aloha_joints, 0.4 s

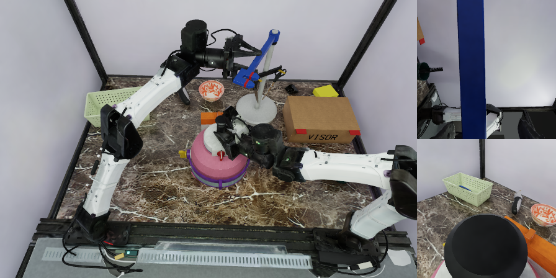R joints 66 91 56 20 14 3, 265 13 227, 65 71 -26, 74 -68 -1, 26. L joints -37 135 140 -5 59 -89, 402 -79 385, -11 -99 0, 0 0 100, 59. Camera -198 36 863, 56 2 -83, 4 -100 0
[-0.638, 2.357, 2.437, -0.092, 1.038, -1.558, 0.65, 1.145, 1.586, 0.971, 0.349, 0.245, 0.060, 0.29]

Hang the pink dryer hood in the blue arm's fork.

[-0.640, 2.360, 2.423, -0.085, 1.035, -1.571, 0.62, 1.142, 1.589, 0.978, 0.358, 0.243, 0.051, 0.00]
